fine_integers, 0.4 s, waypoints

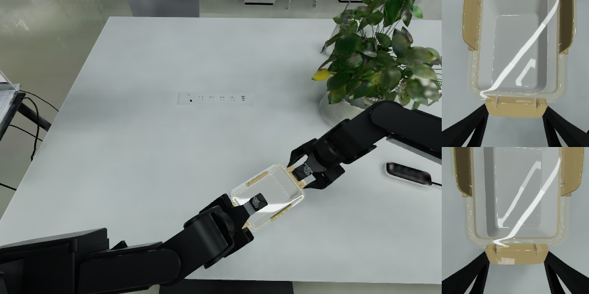R 412 -180 100, -10 32 -94, 84 53 9, 63. L 304 -9 92, 35 -38 -86, -84 -54 -10, 62. Base. Camera 221 27 593, 49 0 -87, 1 -100 0
41160,-18024,10025,-13733,-25240,-3485,6259,30439,-926,9193,25103,-14151,7558,6234,0,0,0

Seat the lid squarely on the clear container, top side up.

41762,-17697,9830,-13598,-25333,-3722,5122,31001,-533,7992,25325,-14244,7502,5174,-2,5,3
